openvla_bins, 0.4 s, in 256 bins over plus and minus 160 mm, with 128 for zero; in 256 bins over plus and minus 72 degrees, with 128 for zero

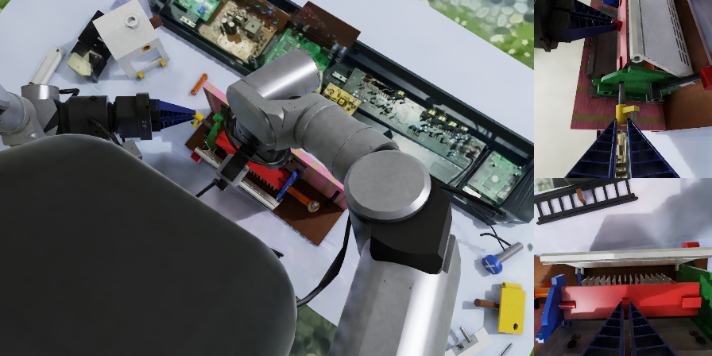R -24 -40 891, -14 35 93, -79 -60 11, 8. L -155 -128 923, 98 -2 22, -19 43 88, 14. Camera 989, 0 -18 -98

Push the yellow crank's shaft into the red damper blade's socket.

128 128 128 128 128 128 0 132 129 127 128 128 128 0
